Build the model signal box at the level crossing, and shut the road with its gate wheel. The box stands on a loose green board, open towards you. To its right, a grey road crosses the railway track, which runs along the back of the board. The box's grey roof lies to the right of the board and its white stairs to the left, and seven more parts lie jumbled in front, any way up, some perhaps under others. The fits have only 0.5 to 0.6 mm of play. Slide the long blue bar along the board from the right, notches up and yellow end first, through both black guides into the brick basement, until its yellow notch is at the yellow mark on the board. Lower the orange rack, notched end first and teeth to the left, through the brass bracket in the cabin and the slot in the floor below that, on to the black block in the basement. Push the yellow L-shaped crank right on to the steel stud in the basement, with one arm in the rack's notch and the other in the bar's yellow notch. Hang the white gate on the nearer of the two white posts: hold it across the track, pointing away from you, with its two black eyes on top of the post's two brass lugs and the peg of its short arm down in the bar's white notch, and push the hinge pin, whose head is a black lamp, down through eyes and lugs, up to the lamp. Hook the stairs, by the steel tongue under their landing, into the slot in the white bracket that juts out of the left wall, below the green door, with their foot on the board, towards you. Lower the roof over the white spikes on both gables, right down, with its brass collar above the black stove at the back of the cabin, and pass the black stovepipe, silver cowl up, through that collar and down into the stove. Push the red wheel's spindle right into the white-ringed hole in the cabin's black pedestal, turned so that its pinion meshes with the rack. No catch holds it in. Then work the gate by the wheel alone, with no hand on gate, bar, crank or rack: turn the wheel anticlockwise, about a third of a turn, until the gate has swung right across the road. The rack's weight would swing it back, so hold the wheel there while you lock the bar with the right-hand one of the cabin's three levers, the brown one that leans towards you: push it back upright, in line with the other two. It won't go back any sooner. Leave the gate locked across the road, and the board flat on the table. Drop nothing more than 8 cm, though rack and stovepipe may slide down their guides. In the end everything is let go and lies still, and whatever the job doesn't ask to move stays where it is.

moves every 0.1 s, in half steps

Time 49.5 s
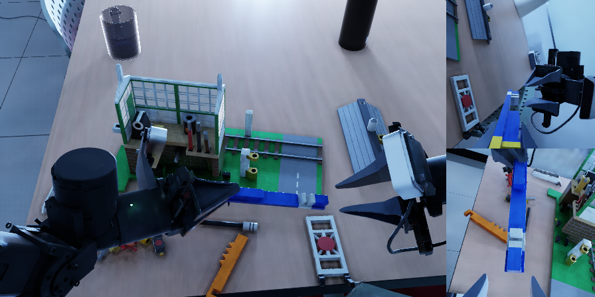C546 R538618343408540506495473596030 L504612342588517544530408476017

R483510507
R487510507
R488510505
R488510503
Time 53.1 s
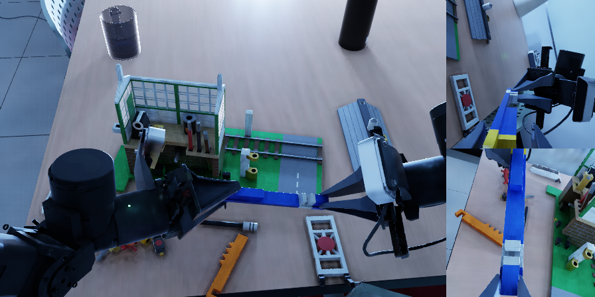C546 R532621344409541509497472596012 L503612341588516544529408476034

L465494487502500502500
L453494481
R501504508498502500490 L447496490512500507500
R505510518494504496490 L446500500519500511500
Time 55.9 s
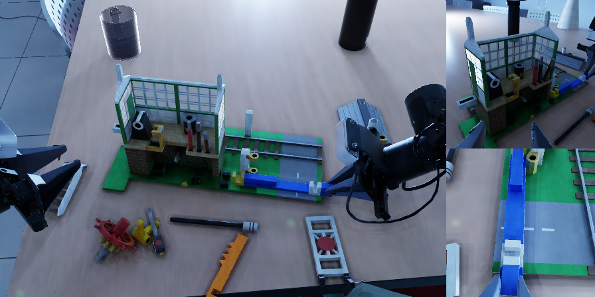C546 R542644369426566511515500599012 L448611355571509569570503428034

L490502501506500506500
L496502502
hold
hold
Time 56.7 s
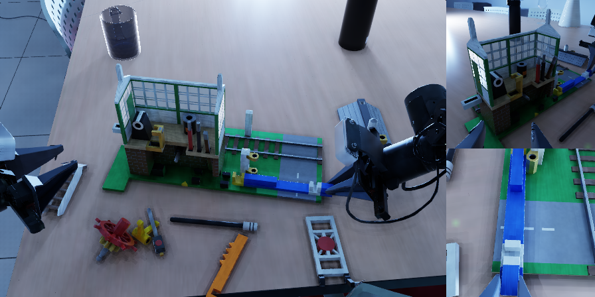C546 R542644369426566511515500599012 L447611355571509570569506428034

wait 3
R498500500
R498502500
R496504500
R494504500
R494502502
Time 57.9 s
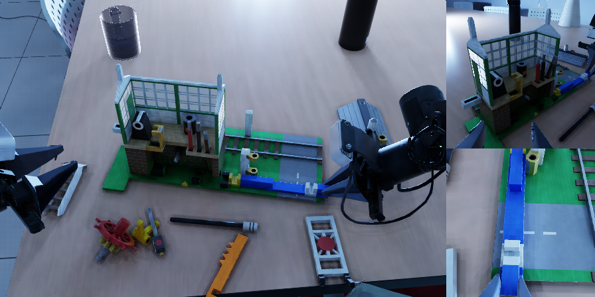C546 R541645369426567512516501599012 L447611355571510569569506428034

R484498503
R484498503
R484498503
R484498503
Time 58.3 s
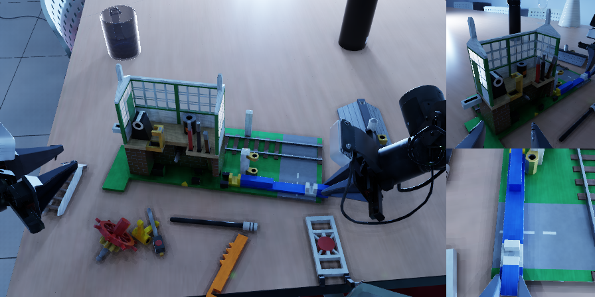C546 R541645369426567512517501599012 L447611355571510569569506428034

R484498503
R484498503
R484498503
R484498503
R484498503
R484498503
R484498503
R484498503
R484498503
R484498503
R484498503
R490498503
R496498502
R502498500502500500490
R506498500
R512500499
R510500499
R508500499
R504500498
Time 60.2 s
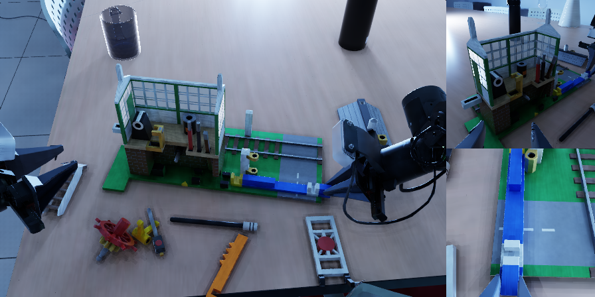C546 R542645369426566512516500599012 L447611355571510569569506428034

R504500498
R504500498
R504500498
hold
hold
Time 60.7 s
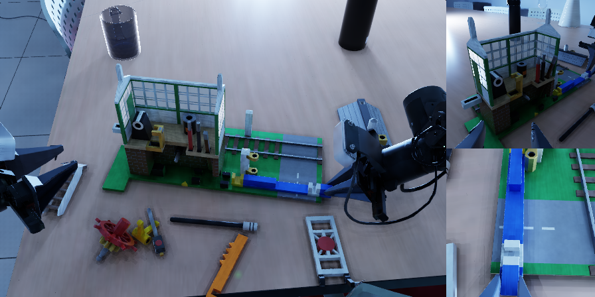C546 R542645369426566512516500599012 L447611355571510569569506428034

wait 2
R500500498498500500490
hold
R498498500
R494498500
R492498499
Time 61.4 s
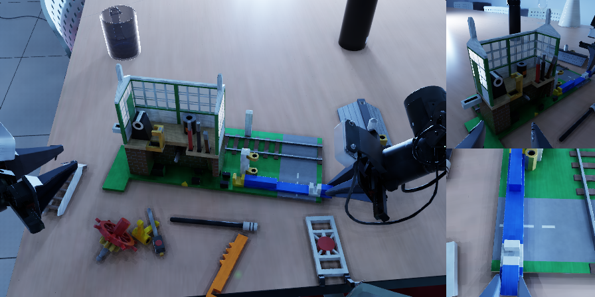C546 R543645369426567512517501599012 L447611355571510569569506428034

R492498501
R490498501
R488498501
R486498503
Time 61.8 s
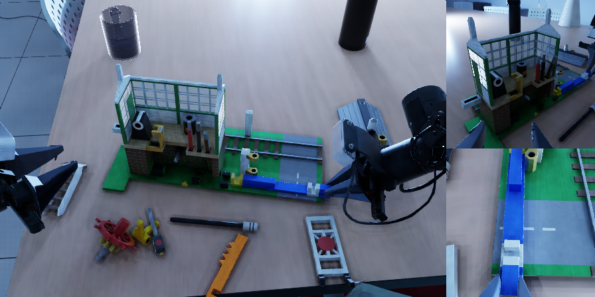C546 R542645369426567512517501599012 L447611355571510569569506428034

R484498503
R484498503
R484498503
R484498503
R482498505
R482498505
R482498505
R484498505
R482498505
R482498505
R482498505
R482498505
R482498505
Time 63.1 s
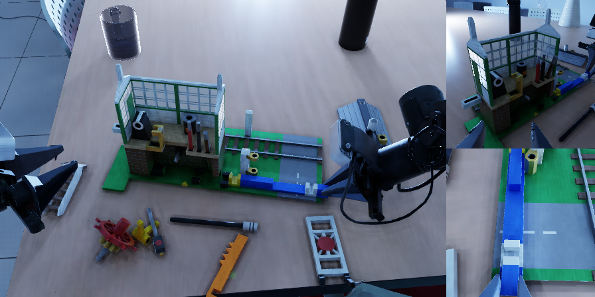C546 R541645369427567512517502599012 L447611355571510569569506428034

R482498505
R482498505
R482498505
R482498505
R482498505
R490498503
R494498502
R500498502
R506498500500500500490
R510500499
R508500499
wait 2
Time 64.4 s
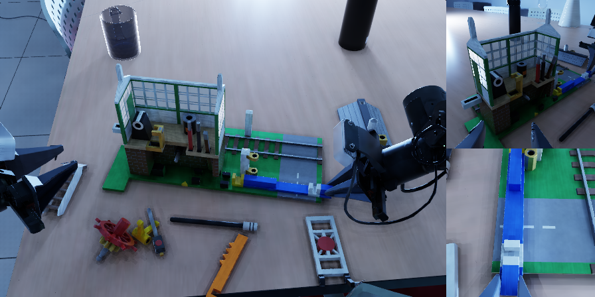C546 R542645369427567512517502599012 L447611355571510569569506428034

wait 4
R498498500
R496498502
R494498502
R492498501
R490498503
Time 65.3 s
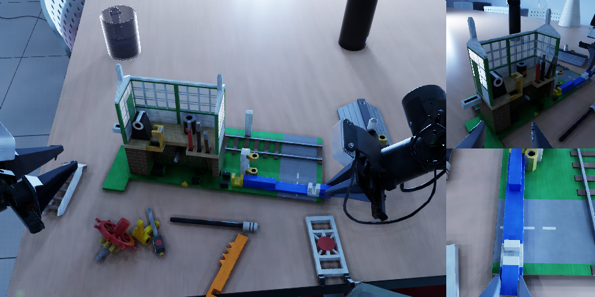C546 R542645369427567511517502599012 L447611355571510569569506428034

R490498503
R490498503
R490498503
R488498503
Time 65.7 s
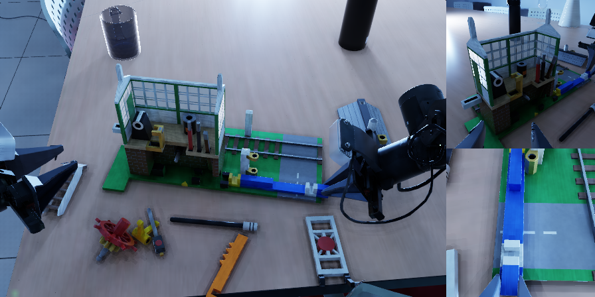C546 R541645369427567511517502599012 L447611355571510569569506428034

R486498505
R486498505
R484498505
R484498505
R484498505
R484498505
R483498507
R484498505
R484498505
R483498507
R484498505
R484498505
R484498505
R484498505
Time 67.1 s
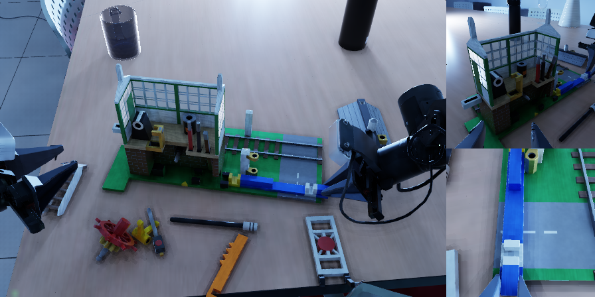C546 R541645369427568511517503598012 L447611355571510569569506428034

R484498505
R488498505
hold
hold
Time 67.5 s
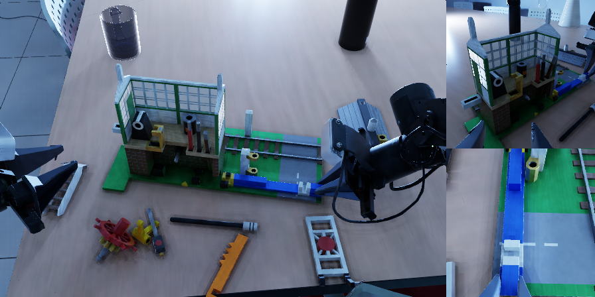C546 R538645369427568511517501599012 L447611355571510569569506428034

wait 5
R494498504
R488498503
R471498506502498500490
R459496511
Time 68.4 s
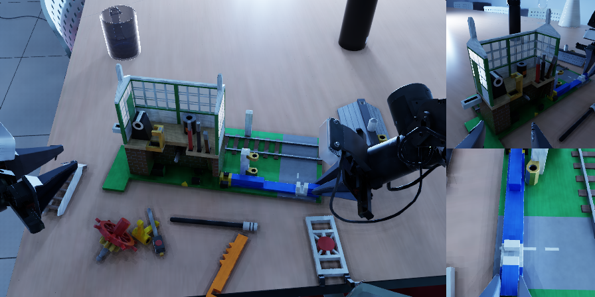C546 R536645370427567511516502599012 L447611355571510569569506428034

R455498511
R459498509502500498490
R463498509
R465498509
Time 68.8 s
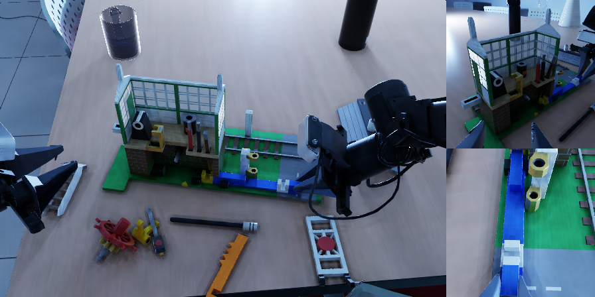C546 R529645371426567511516501599012 L447611355571510569569506428034

R467498508
R471500508
R473498508
R479498507
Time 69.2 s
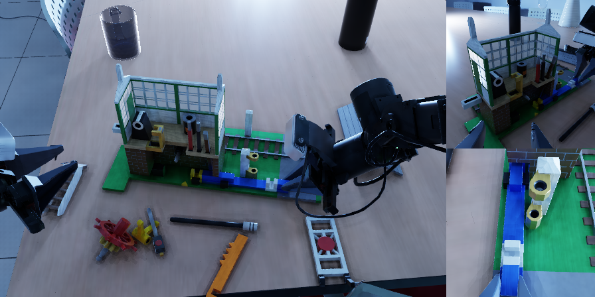C546 R525645371426567511516502599012 L447611355571510569569506428034

R481498507
R477498508
R475498508
R485498507
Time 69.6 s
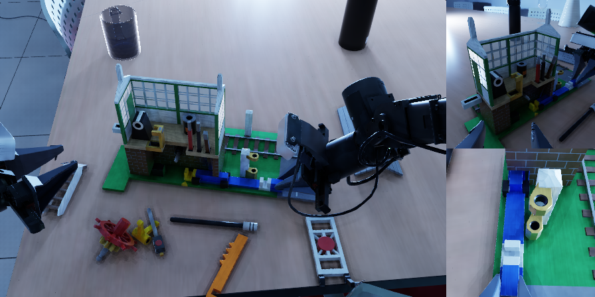C546 R522645372427567511516502599012 L447611355571510569569506428034

R488498505
R490498505
R490498505
R492498505
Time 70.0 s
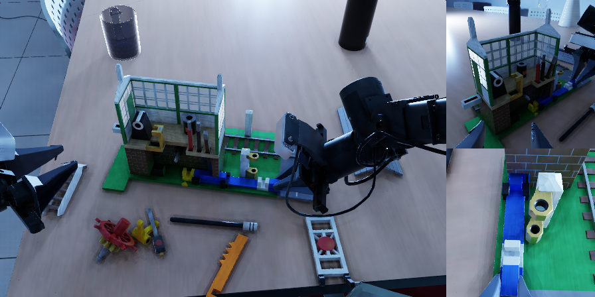C546 R521645372427567511516502599012 L447611355571510569569506428034

R492498505
R494498506
R494498506
R496498506
R496498504
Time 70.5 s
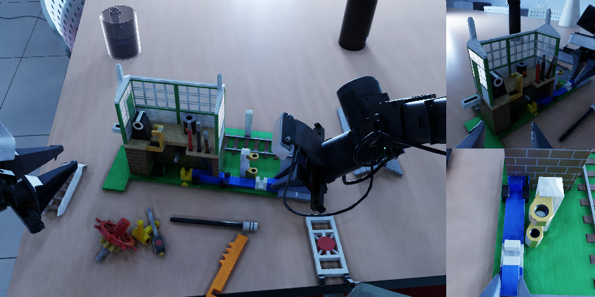C546 R520645372427567511516501599012 L447611355571510569569506428034

R500498504
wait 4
R500500502502500500514
R500500502502500500511
R500500500500500500508
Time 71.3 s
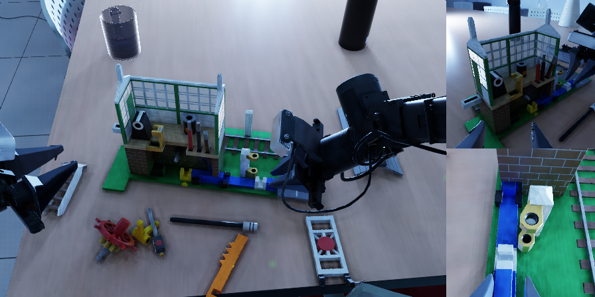C546 R520644374427567513516498599022 L447611355571510569569506428034

R503506490
R503506490
R503506492
R502504494 L504494502498498498500
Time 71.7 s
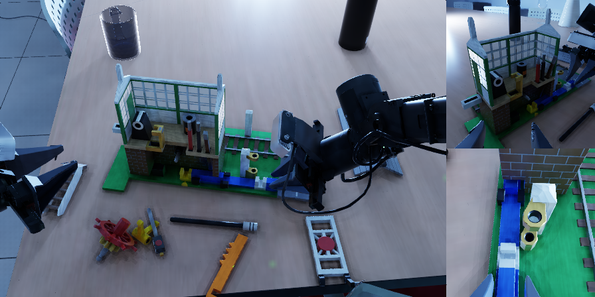C546 R520644373427567512516500599022 L447611355571510569569506428034

R502504496 L508490505494498498500
L516476507486498497500
L522468508480498495500
L528462500472496494500
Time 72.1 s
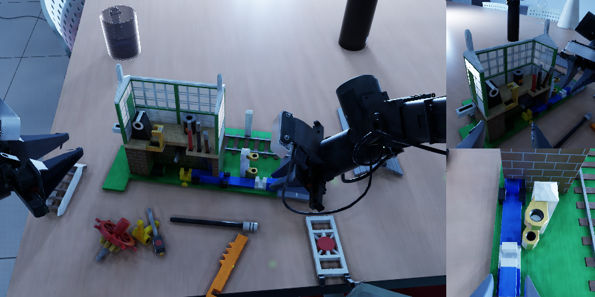C546 R520645373427567512516500599022 L451605356571513569570500428034

L533460492468496494500
L536456481466496494500
L534460472464496495500
L536470475462496497500
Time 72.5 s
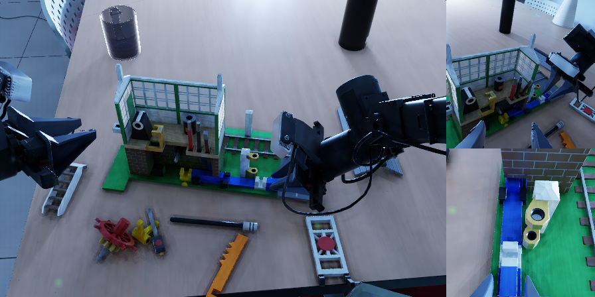C546 R520645373427567512516500599022 L458595353571524566570484430034

L538482479460496499500
L541502491458496501500
L544512503458496503500
R502496498 L549524512456496505500
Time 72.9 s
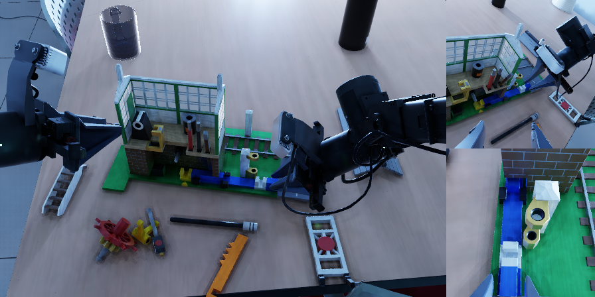C546 R520645373427567512516501599022 L467594352571540558571468437034

R506494498 L553528512455496507500
R520480495 L556532506457496511500
R532466494 L556532502459496513500
R541450485502502502500 L552532496463496515500
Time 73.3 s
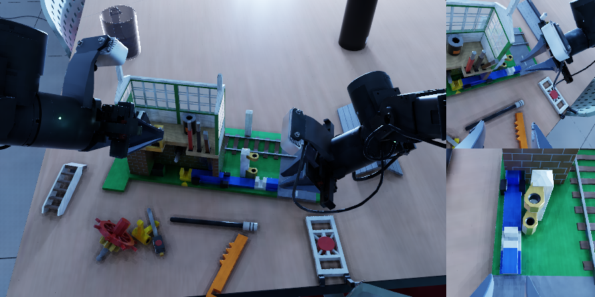C546 R525642372428568512518501598022 L479599353567559546574457447034

R544444477504502502500 L549532492465496517500
R532452480 L533524490473496514500
R530454474506504504500 L529522486477496514500
R535454462506508504500 L533522484477498518500
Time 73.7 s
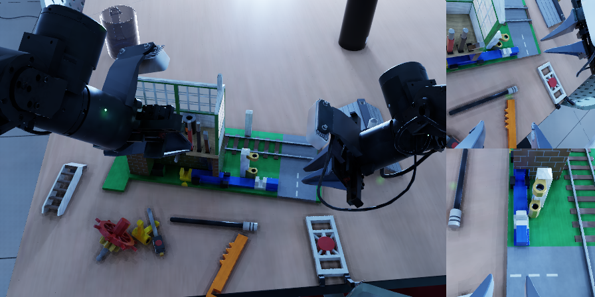C546 R532635368428568515520500598022 L485603352561570537578456455034

R535446464508508505500 L537524483479498518500
R531442466510512505500 L536528477476498522500
R525444456510516507500 L538528471476498524500
R516454467510514505500 L528522474480498521500
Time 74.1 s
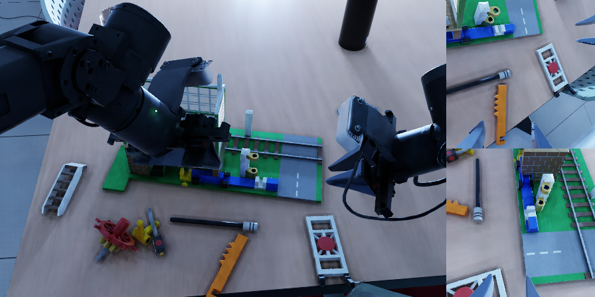C546 R539624359428565525529494596022 L495608347550583524583461461034

R506450472511520509500 L528526470482498525500
R502444468513528513500 L535528466480500533500
R499456482511520511500 L524522472484500525500
R495454484513520515500 L511534483486500527500
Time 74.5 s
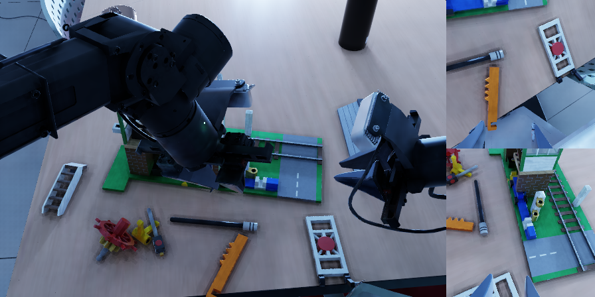C546 R539615352429558539541490591022 L502612343537592515588471462034

R494452471513526521500 L514546495488500533500
R492440467516526525500 L518566499485504537500
R496444474514522527500 L510574507485504537500
R497460482510518523500 L499558512490502529500
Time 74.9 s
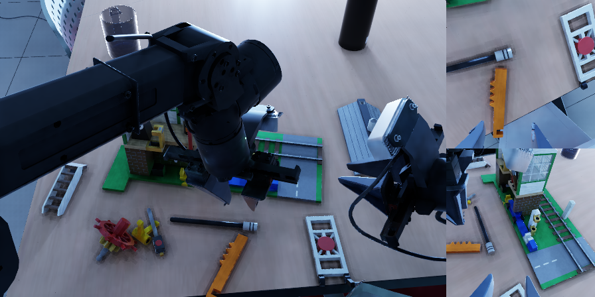C546 R538607345427544553554490583022 L506624345518598506591486462034

R491466485510516523500 L495558510492504527500
R485470489510516525500 L499556508492506525500
R488474495511514521500 L498546504494504522500
R478478504511512521500 L492530499495504518500
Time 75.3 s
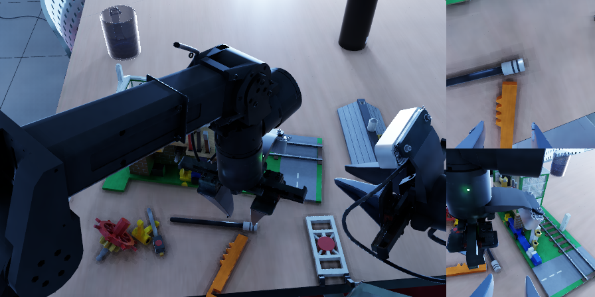C546 R535604342427532560562494578022 L507634347505600501592496461034

R468482506510512523500 L494518500497504512500
R469484508509510521500 L494516498497502510500
R477480508507510519500 L494508496497502508500
R481482507507508517500 L494500496
